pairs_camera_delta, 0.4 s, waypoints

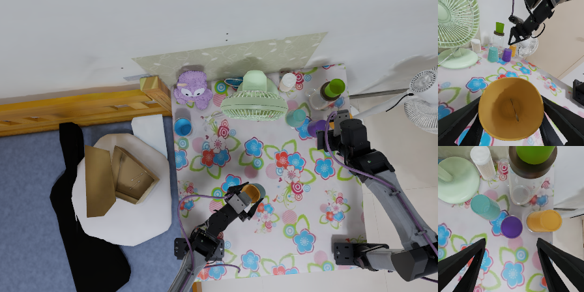R 393 -54 898, -3 -44 90, 98 -17 -5, 78. L 117 161 873, 77 -56 30, 64 69 -34, 68. Camera 1057, -7 -7 -99

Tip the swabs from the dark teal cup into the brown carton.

R: position x=+0 y=+0 z=+0 grip=-1 | L: position x=-53 y=+0 z=+20 rotation rx=-5.2 ry=+4.5 rz=-3.4 grip=-2
